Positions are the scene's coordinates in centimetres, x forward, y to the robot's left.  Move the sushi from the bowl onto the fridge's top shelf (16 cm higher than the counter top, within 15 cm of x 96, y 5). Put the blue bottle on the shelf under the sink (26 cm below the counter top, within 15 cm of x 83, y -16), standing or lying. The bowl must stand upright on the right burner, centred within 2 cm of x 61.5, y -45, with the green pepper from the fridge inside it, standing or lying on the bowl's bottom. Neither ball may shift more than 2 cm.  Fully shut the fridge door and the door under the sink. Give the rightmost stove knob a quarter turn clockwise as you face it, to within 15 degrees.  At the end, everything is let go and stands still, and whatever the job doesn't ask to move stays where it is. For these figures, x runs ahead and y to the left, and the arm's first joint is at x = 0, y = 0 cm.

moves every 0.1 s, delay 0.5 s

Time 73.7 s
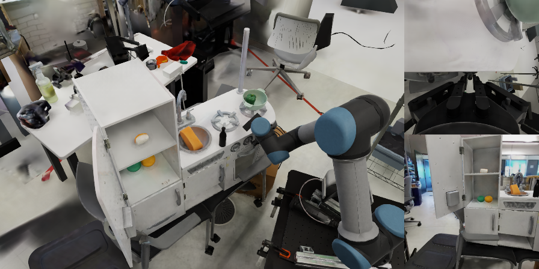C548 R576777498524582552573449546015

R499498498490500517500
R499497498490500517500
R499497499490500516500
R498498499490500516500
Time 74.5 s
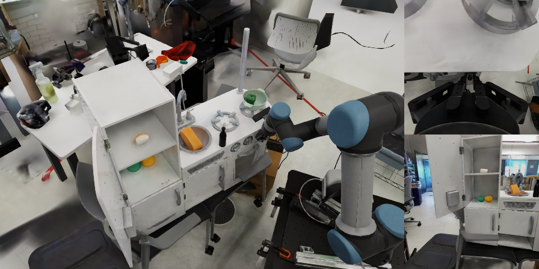C548 R575778497493594532584488553015

R498496499490500516500
R498497500490500516500
R498497500490500516500
R498498500490500517500
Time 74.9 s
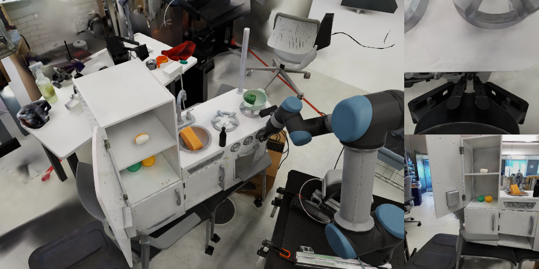C548 R574778497473594519584513552015

R498498500490500517500
R499498500490500517500
R499498500490500516500
R499498500490500516500
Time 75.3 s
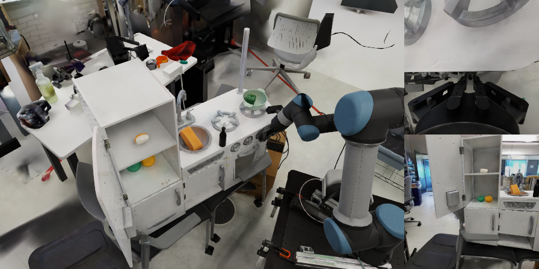C548 R573777496454589507579537549015

R498499500490500516500
R499499500490500517500
R499498500489500517500
R499498500489500517500
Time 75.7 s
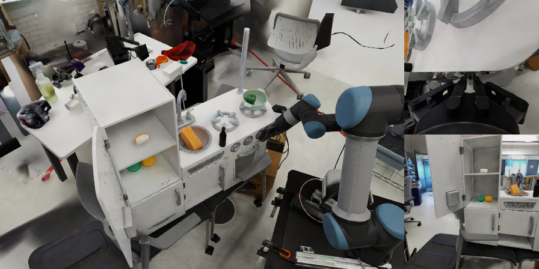C548 R573777496436577497569559543015

R499498500492500513500
R500499501494500510500
R500499501497500505500
hold
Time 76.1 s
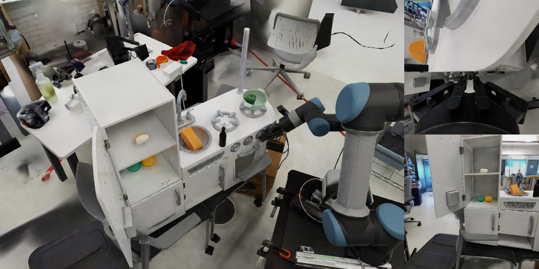C548 R572776495422561488555577534015

R502500497
R504500493
R506500490
R506499490
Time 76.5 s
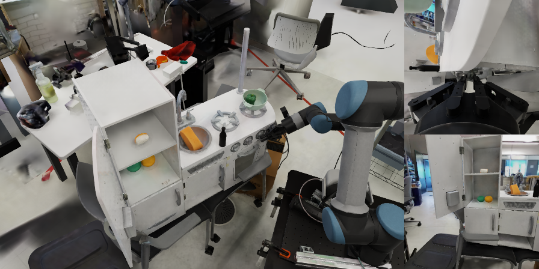C548 R572776495413547482542587525015

R508495491502502501500
R510491492503504501500
R512486494504508502500
R513483495505510503500
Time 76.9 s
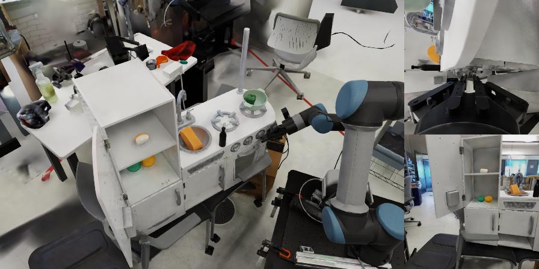C548 R573776494413545482541588524015

R512483496505510503500
R510485496504508502500
R505491498502504501500
R502495499
